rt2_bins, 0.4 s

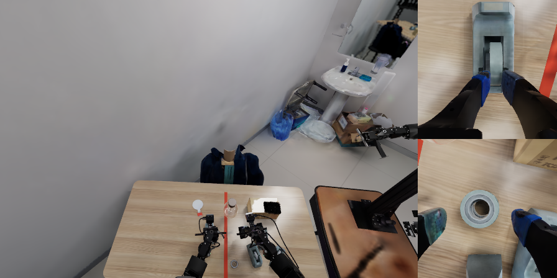R 366 -127 70, 49 12 -86, 24 -97 0, 65. L 323 87 70, 32 4 -95, 12 -99 0, 12. Camera -69 66 1278, 68 4 -73, 6 -100 -1

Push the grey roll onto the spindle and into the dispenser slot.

0 129 128 124 128 129 128 74 129 129 130 128 127 129 172
